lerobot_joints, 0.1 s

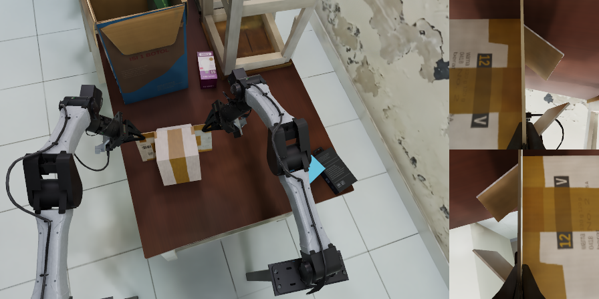R joints 8 164 140 -68 -50 104, 491 -110 163, -14 76 -64, -97 2 23, 2. L joints -9 164 139 -66 52 -106, 491 103 161, -13 -77 -62, 97 2 -23, 2. Camera 37 4 1103, 36 -16 -92, -19 -98 9
{"right_j1.pos": 8.2, "right_j2.pos": 164.5, "right_j3.pos": 140.0, "right_j4.pos": -68.2, "right_j5.pos": -50.3, "right_j6.pos": 104.3, "right_grip.pos": 2, "left_j1.pos": -8.7, "left_j2.pos": 164.3, "left_j3.pos": 138.5, "left_j4.pos": -65.7, "left_j5.pos": 51.7, "left_j6.pos": -105.6, "left_grip.pos": 2}

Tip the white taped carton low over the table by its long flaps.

{"right_j1.pos": 8.2, "right_j2.pos": 167.1, "right_j3.pos": 144.1, "right_j4.pos": -71.6, "right_j5.pos": -50.9, "right_j6.pos": 104.3, "right_grip.pos": 0, "left_j1.pos": -8.7, "left_j2.pos": 166.5, "left_j3.pos": 142.5, "left_j4.pos": -69.4, "left_j5.pos": 51.1, "left_j6.pos": -105.6, "left_grip.pos": 0}
